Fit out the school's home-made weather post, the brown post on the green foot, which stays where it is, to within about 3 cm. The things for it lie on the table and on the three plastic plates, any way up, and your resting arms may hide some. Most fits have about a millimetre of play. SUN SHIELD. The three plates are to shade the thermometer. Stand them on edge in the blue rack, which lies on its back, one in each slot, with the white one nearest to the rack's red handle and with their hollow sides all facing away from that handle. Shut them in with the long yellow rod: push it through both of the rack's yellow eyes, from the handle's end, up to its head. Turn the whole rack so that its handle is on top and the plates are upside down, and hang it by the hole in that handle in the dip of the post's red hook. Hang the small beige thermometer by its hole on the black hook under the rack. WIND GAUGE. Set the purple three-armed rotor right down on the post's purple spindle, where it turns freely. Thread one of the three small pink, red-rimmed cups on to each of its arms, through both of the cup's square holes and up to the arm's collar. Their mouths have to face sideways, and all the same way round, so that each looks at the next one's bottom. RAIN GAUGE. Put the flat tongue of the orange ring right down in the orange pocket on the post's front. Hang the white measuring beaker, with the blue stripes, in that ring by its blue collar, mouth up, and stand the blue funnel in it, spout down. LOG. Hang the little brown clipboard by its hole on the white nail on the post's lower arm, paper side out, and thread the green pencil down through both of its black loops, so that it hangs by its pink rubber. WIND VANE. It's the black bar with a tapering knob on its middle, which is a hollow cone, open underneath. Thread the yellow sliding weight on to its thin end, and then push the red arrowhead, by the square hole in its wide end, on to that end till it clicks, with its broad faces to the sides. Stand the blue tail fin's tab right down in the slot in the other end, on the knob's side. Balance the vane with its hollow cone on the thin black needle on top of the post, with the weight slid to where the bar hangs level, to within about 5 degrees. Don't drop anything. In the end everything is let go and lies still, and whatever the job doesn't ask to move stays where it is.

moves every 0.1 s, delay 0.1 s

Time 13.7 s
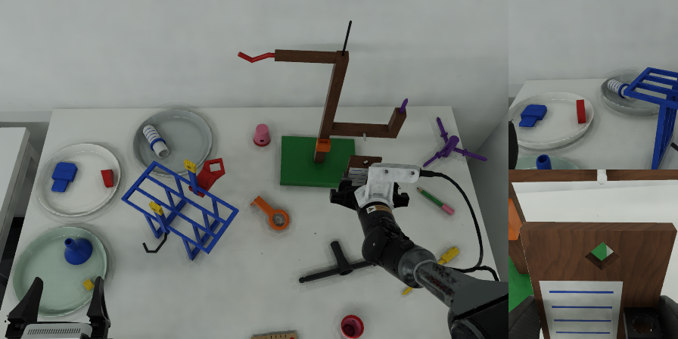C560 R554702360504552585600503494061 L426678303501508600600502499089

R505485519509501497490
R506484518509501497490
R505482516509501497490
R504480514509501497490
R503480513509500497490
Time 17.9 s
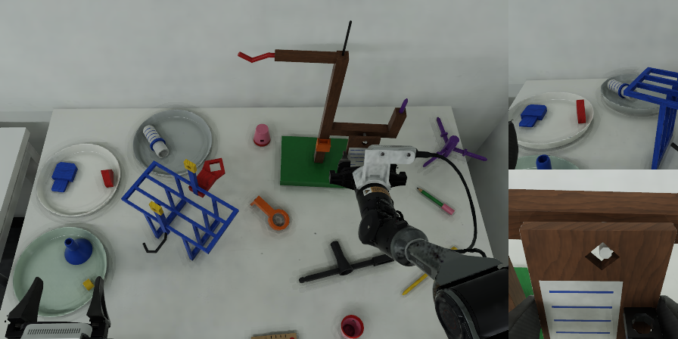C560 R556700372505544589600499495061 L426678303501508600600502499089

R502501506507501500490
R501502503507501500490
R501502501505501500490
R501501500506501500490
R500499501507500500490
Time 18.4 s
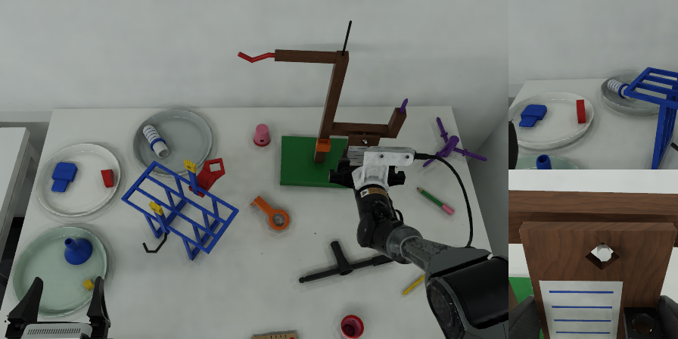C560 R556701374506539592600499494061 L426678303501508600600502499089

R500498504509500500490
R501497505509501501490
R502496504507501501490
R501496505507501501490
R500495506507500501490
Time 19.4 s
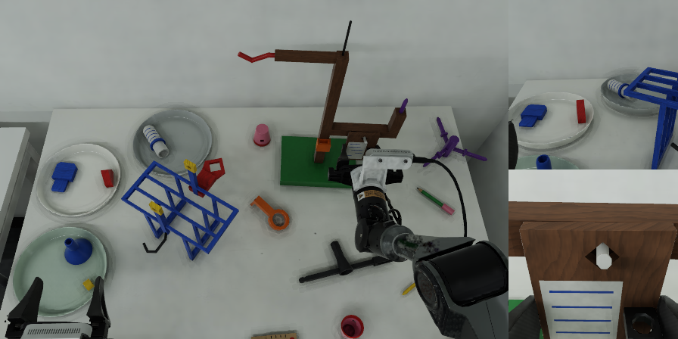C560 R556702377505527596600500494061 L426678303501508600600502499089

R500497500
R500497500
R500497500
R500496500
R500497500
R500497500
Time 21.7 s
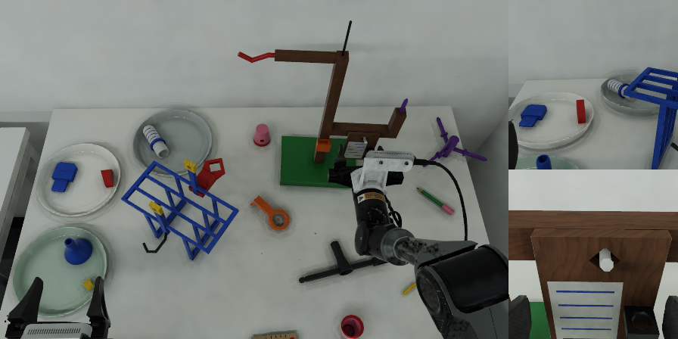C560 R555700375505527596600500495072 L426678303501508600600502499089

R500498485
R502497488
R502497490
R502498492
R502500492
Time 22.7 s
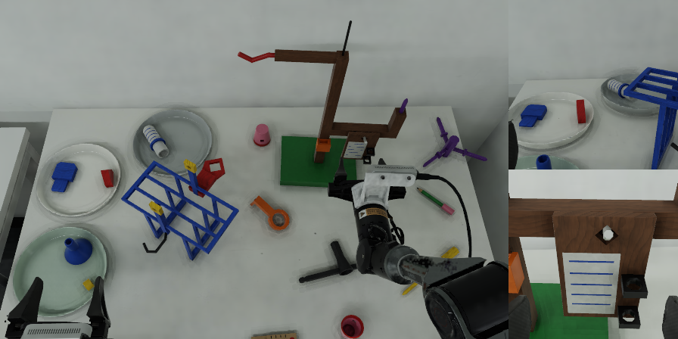C560 R555698367505527596600500495072 L426678303501508600600502499089

R502502499
R502502499
R502502499
R502502500
R501502500
R501503500
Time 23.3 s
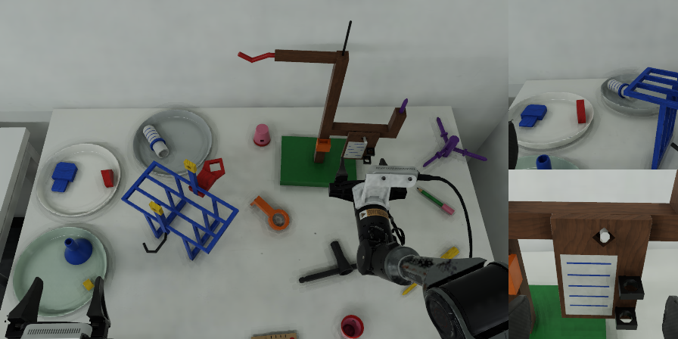C560 R555697367505526596600500495072 L426678303501508600600502499089

R501503500
R500503500
R500502500
hold
hold
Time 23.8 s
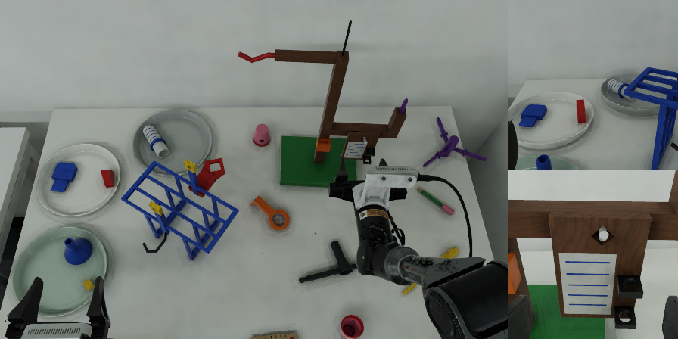C560 R555698367506526596600500494072 L426678303501508600600502499089

hold
R506504497496501505500
R513506495492502510500
R518507491489503516500
R518504489488503518500
R517503488488504519500
R517503487488505519500
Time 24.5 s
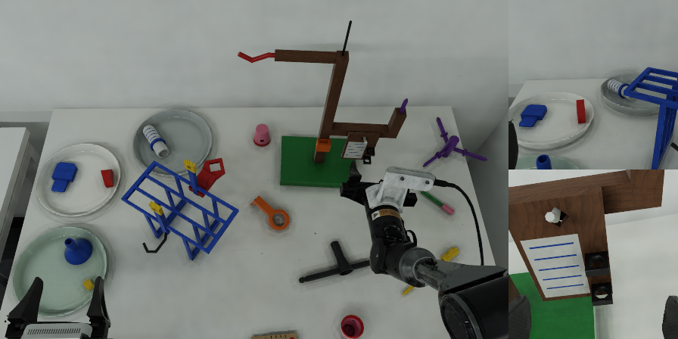C560 R561700364505537593598516488072 L426678303501508600600502499089

R516501490489506519494
R515498493490507519494
R516499493490508518493
R516500494490509518500
R516501495490510517495
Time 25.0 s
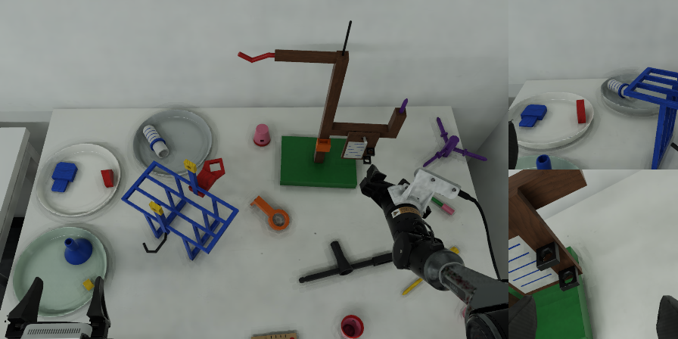C560 R568701359504550586588540473065 L426678303501508600600502499089

R516502495490510517500
R516503496490510517495
R517503496490512517500
R516508496488512517495
R516513495487512516500
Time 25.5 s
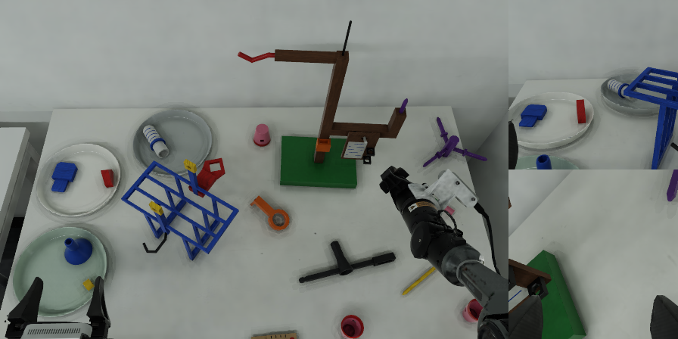C560 R574702357504561579570555454058 L426678303501508600600502499089

R517513495487513517494
R516513495487513516500
R516512495487514516495
R516512494486514516500
R516511493486515516495
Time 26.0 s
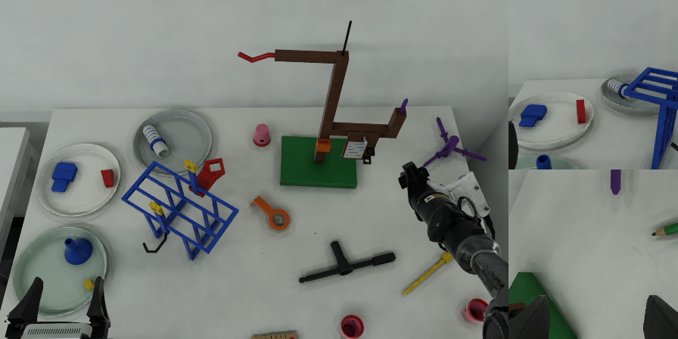C560 R581705357504571570545561435050 L426678303501508600600502499089

R516512492486515515500
R517512491486515514500
R517512491486515514500
R516512490486516514500
R516511490486516514500
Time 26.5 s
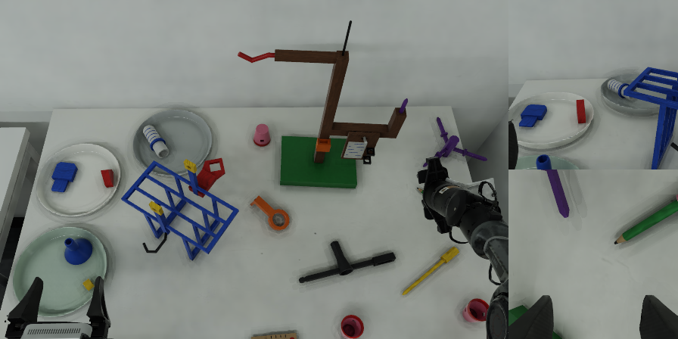C560 R588707356504580560515558420047 L426678303501508600600502499089

R515511489486516514500
R515511488485516514500
R515511487485516514500
R515511486485517514500
R514511485485517513500
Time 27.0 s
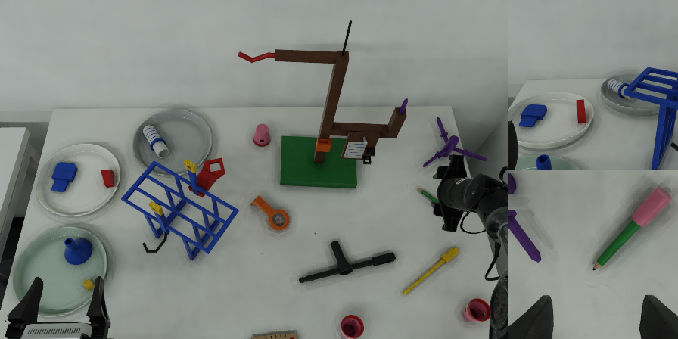C560 R595710355502587549485549414047 L426678303501508600600502499089

R513511484485517513500
R513510484485518513500
R513510483485518513500
R507508484488512510500
R505507484488511509500
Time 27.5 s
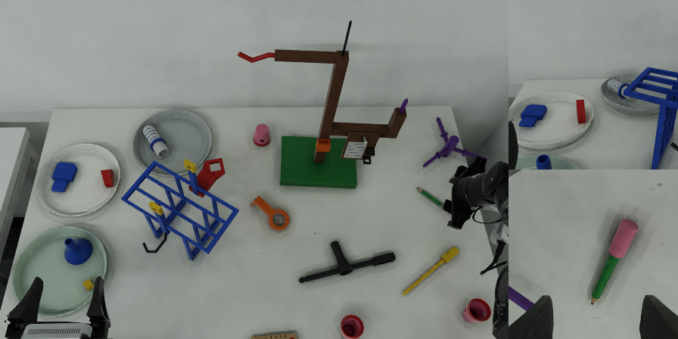C560 R602712354500592539456535417047 L426678303501508600600502499089

R504506484488510509500
R505506484488511510500
R504506483488510509500
R503506483489510509500
R502505483489510509500
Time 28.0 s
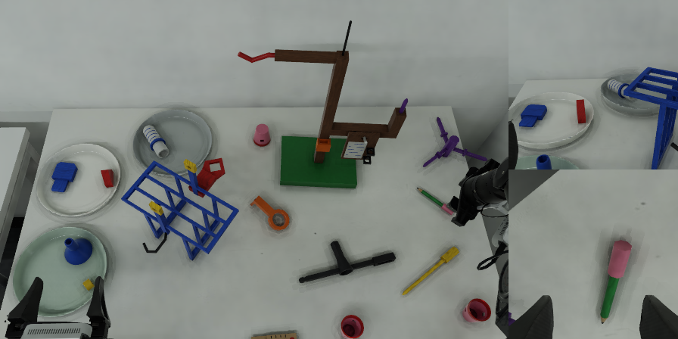C560 R606713353499594533441526424047 L426678303501508600600502499089

R500505483490507508500
R498502484490506508500
R496500484491505507500
R494500484491503507500
R493501484492501506500
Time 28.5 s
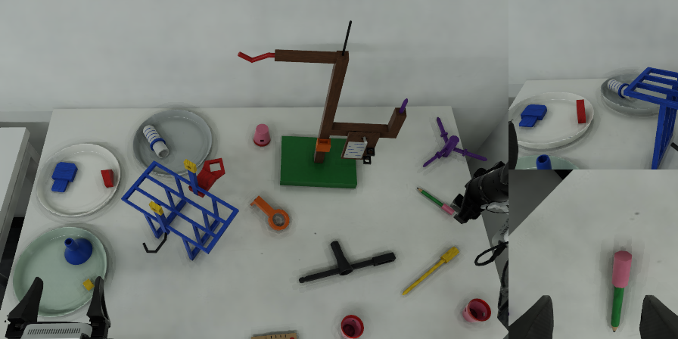C560 R608714352497595530431520430047 L426678303501508600600502499089

R493502484492500505500
R492502485493499505500
R492502485493499505500
R493502486493499504500
R494501490495499503500
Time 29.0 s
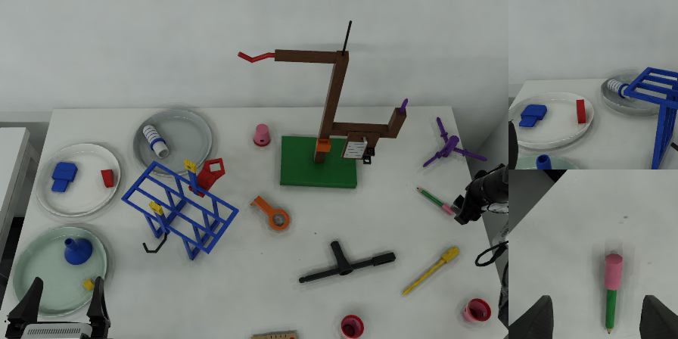C560 R608714351496596527430517431047 L426678303501508600600502499089

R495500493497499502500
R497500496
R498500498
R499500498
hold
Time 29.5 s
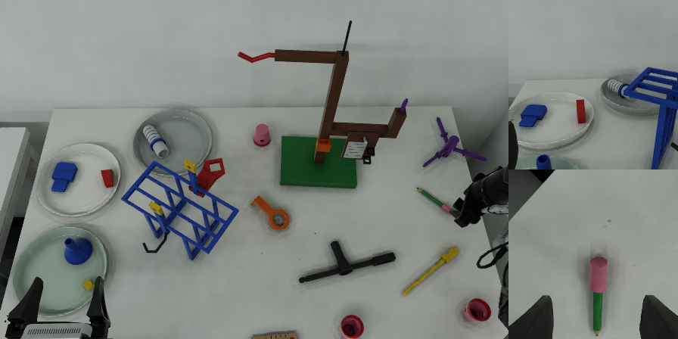C560 R607714349494597524430513430047 L426678303501508600600502499089

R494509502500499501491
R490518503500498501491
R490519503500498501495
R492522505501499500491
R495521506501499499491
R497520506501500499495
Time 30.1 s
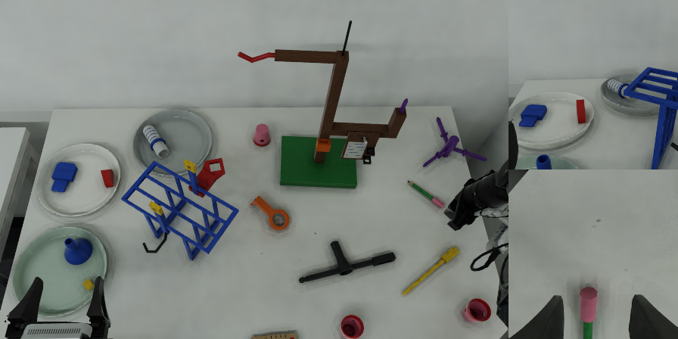C560 R605718349492597524431512429033 L426678303501508600600502499089

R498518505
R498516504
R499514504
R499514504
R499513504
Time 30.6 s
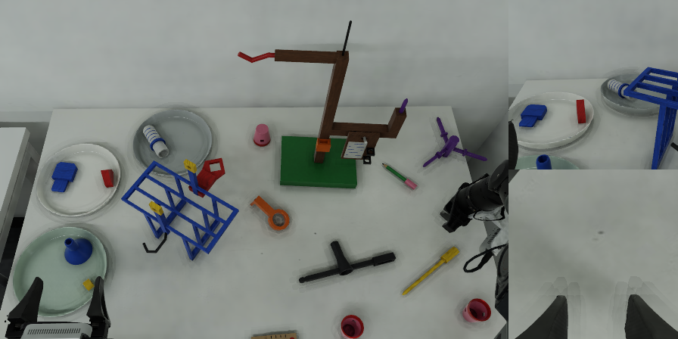C560 R605724350493597525431513429031 L426678303501508600600502499089

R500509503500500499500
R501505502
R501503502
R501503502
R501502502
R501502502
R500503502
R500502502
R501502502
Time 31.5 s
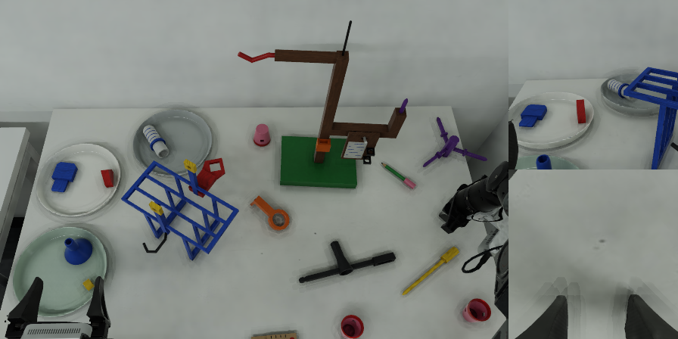C560 R605726351493597524431513429031 L426678303501508600600502499089

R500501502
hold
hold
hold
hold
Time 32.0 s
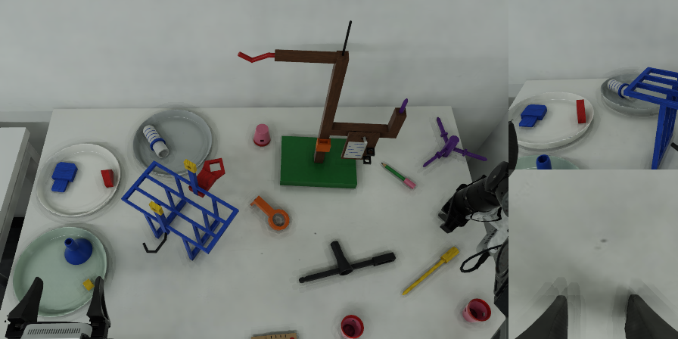C560 R605726351493597525431513429031 L426678303501508600600502499089

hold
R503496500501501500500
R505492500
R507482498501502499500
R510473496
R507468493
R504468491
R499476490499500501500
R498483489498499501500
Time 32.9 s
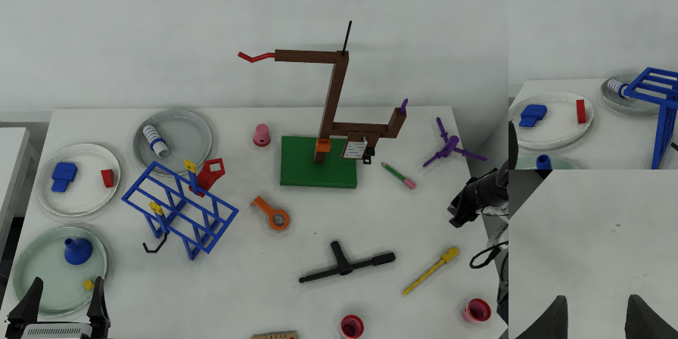C560 R607717351495596526430515430031 L426678303501508600600502499089

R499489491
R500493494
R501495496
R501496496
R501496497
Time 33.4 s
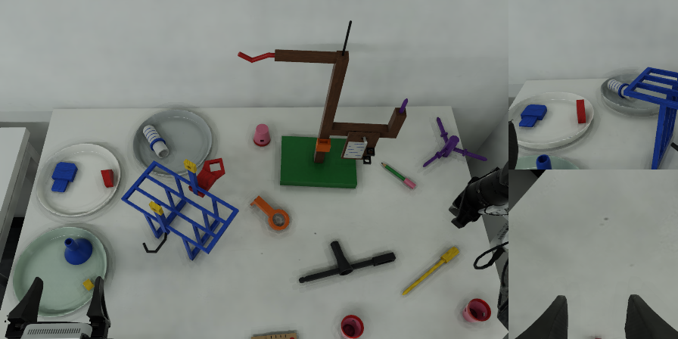C560 R606715349494597525431514429031 L426678303501508600600502499089

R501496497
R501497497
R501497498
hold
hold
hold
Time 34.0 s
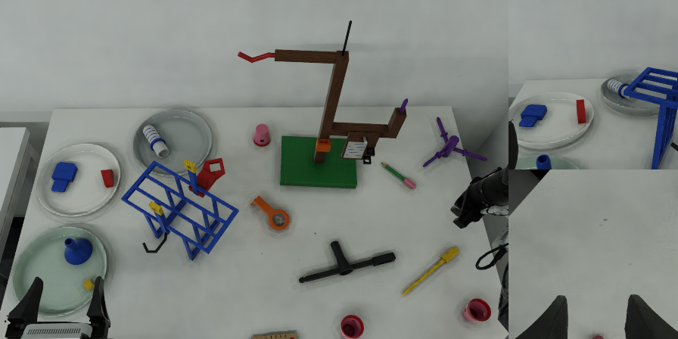C560 R607714349494597525430514430031 L426678303501508600600502499089

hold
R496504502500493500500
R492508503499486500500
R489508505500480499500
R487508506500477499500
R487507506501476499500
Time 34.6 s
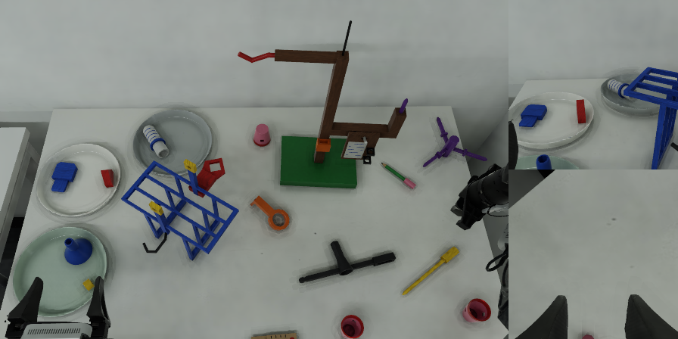C560 R606714349493597524442516420031 L426678303501508600600502499089

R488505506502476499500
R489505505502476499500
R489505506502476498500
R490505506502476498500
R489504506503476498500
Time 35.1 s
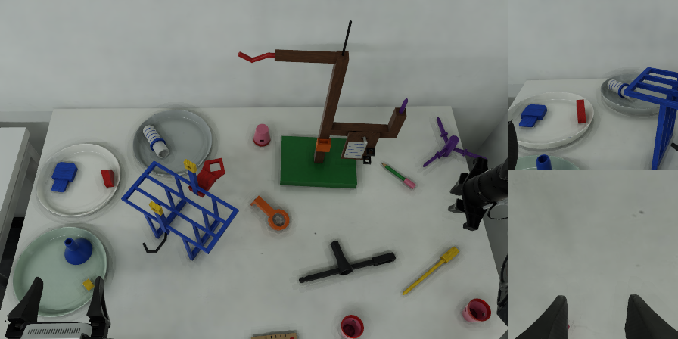C560 R604715351489596524473520406031 L426678303501508600600502499089

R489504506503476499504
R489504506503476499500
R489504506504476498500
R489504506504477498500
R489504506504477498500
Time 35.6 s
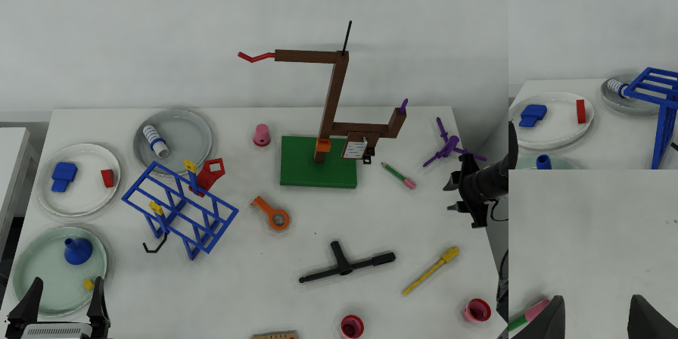C560 R602715352485596524507525403034 L426678303501508600600502499089

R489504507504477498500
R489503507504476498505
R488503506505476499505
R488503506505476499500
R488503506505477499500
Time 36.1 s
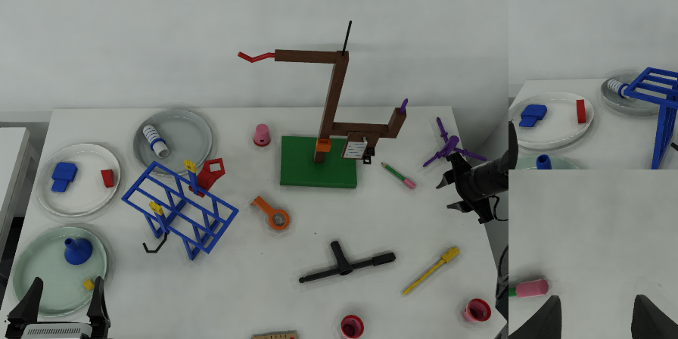C560 R601715354482595524540529413038 L426678303501508600600502499089

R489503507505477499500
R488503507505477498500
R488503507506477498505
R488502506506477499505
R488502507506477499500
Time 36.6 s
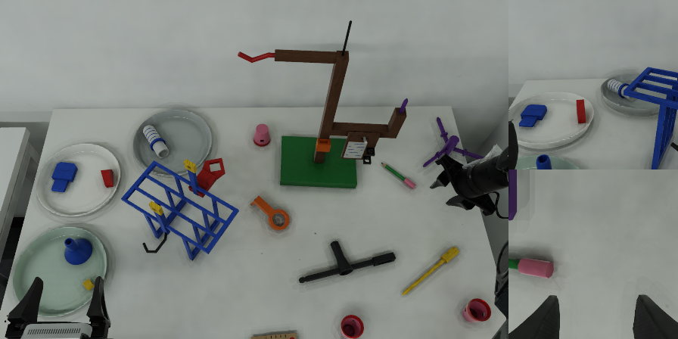C560 R599715356479595524567532433041 L426678303501508600600502499089

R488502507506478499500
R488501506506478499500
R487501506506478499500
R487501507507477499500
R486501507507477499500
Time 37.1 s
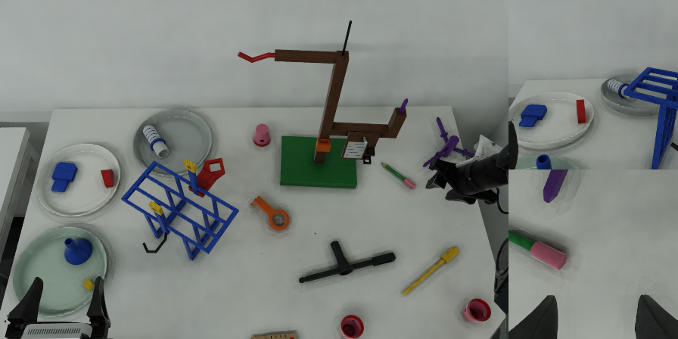C560 R598716358476594525586532461042 L426678303501508600600502499089

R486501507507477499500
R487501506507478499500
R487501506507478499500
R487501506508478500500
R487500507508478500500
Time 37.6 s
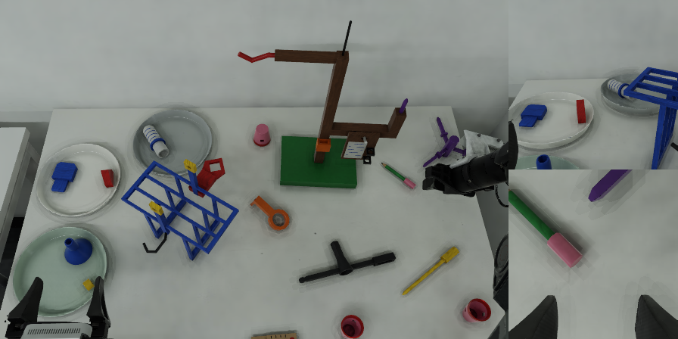C560 R597716360474593526596528494042 L426678303501508600600502499089

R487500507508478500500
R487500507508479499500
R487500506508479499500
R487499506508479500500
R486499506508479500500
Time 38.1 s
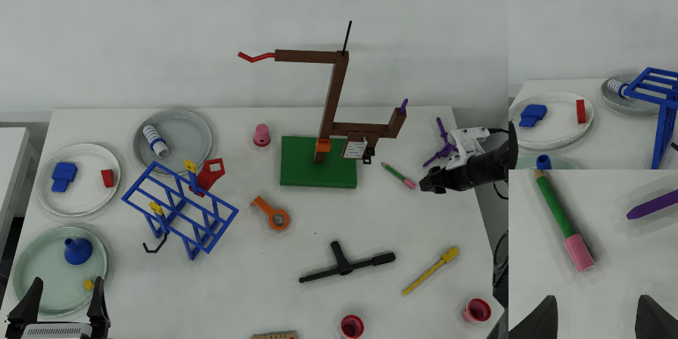C560 R595716362471592527594521527042 L426678303501508600600502499089

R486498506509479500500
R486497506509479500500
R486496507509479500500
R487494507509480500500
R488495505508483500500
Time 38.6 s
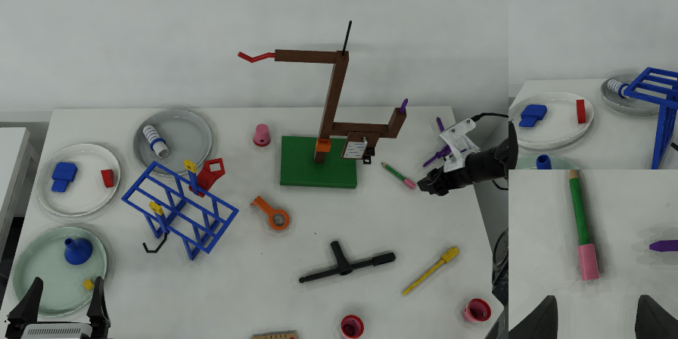C560 R594715364469591528581510557042 L426678303501508600600502499089

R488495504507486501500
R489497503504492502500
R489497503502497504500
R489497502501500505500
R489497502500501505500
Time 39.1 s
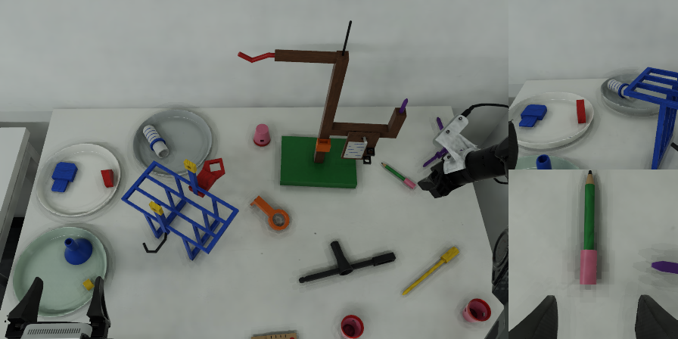C560 R594715365468590529572503570042 L426678303501508600600502499089

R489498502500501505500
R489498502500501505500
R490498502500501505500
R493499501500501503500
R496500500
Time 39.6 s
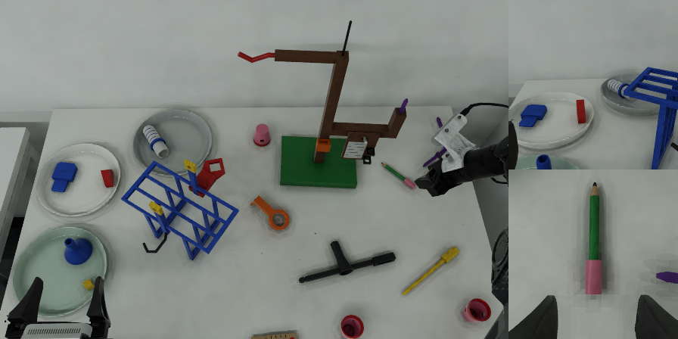C560 R592714365466589530572505569042 L426678303501508600600502499089

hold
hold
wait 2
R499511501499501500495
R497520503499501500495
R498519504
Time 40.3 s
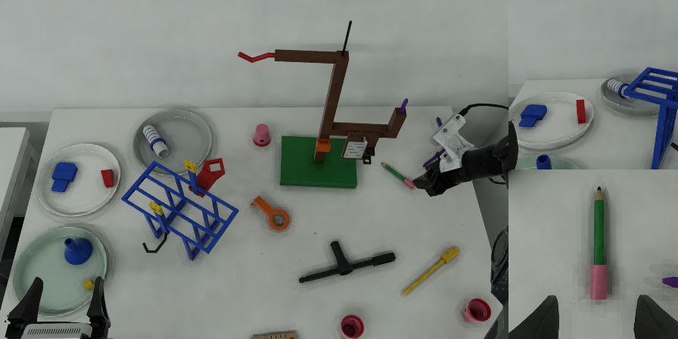C560 R591715365464589529572506569039 L426678303501508600600502499089

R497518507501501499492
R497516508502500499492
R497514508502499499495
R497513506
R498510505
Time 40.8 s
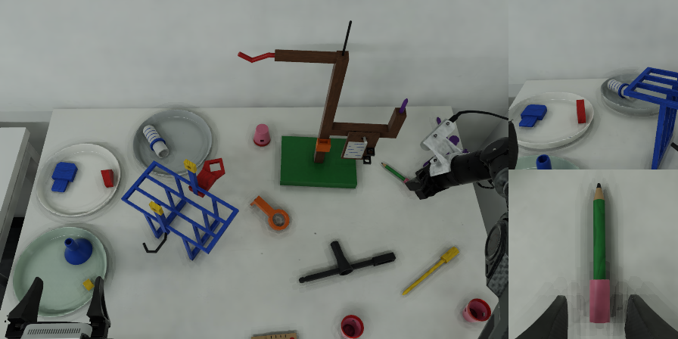C560 R589722367464589529573507568031 L426678303501508600600502499089

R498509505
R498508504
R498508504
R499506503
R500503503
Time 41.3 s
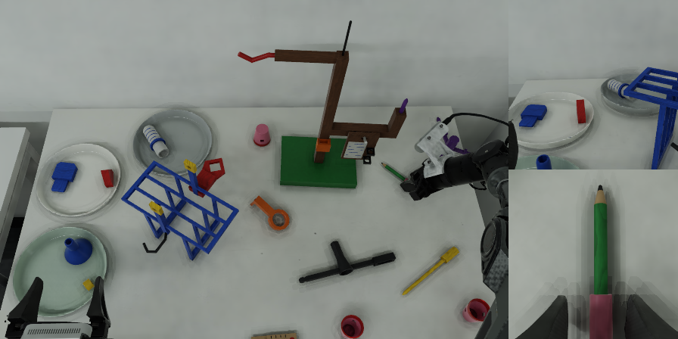C560 R587726368464589529573507568030 L426678303501508600600502499089

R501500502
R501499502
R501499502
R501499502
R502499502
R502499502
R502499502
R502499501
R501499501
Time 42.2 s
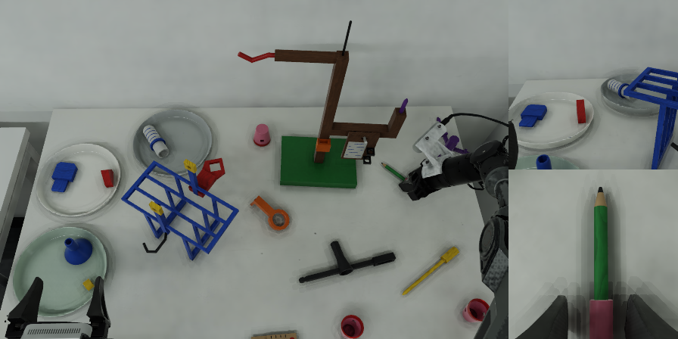C560 R587726369464589529573506568030 L426678303501508600600502499089

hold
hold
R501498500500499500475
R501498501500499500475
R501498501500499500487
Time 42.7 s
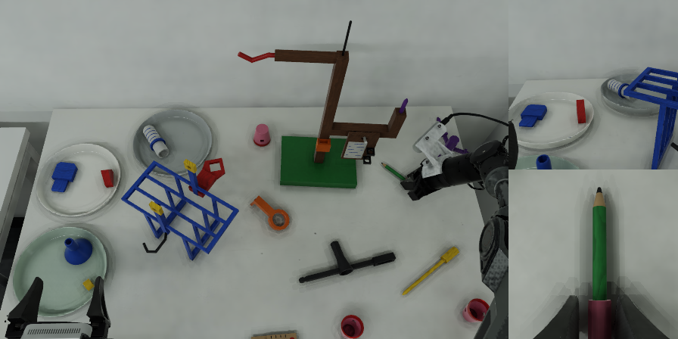C560 R587726369465589530572506569015 L426678303501508600600502499089

R501499499500499500494
R500500498499499500494
R500501498499499500494
R500501498
R500501498
